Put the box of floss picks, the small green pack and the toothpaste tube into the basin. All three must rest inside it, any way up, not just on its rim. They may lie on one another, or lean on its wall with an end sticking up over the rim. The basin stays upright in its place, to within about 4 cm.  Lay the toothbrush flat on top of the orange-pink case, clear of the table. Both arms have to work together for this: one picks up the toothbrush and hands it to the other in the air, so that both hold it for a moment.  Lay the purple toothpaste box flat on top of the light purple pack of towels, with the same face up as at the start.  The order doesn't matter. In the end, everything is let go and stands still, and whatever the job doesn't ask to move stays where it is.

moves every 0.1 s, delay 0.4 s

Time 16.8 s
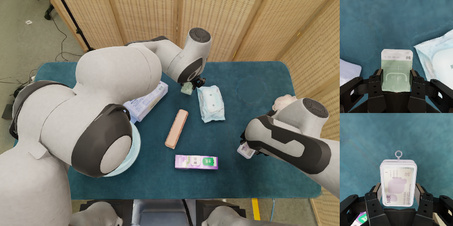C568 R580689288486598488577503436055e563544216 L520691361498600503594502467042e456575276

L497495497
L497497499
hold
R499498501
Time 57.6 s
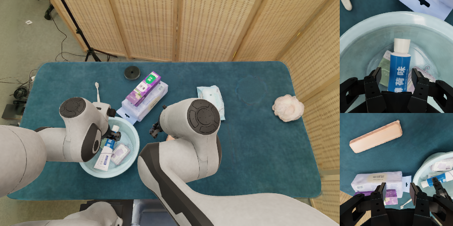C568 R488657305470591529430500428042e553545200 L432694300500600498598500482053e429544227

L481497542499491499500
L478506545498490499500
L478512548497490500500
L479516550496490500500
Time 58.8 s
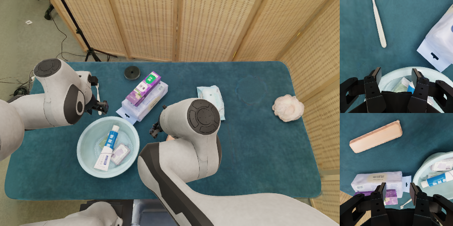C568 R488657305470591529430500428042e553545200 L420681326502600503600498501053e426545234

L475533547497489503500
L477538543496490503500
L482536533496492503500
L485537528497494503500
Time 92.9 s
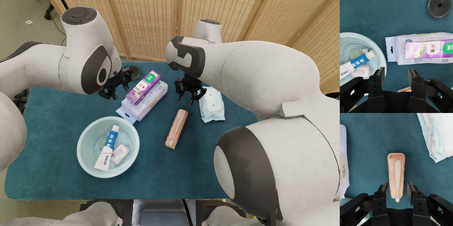C568 R516681337484591462592500461034e539559260 L452651331500600500571500571041e430544223

done
